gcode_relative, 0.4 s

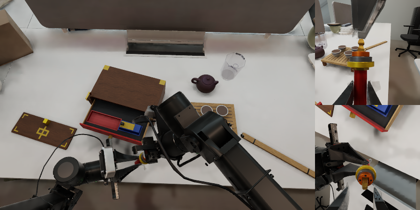R 271 16 210, -4 49 -87, 22 -84 -49, 32. L 261 58 140, 27 -96 -4, -96 -27 0, 16. Camera 154 -3 750, 44 2 -90, 5 -100 0

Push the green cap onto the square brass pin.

T1 G91 G1 X12.4 Y-41.2 Z-12.4 A-4.5 B-4.3 C-3.0 S32.0
T2 G91 G1 X0.0 Y0.0 Z0.0 A0.0 B0.0 C0.0 S0.0
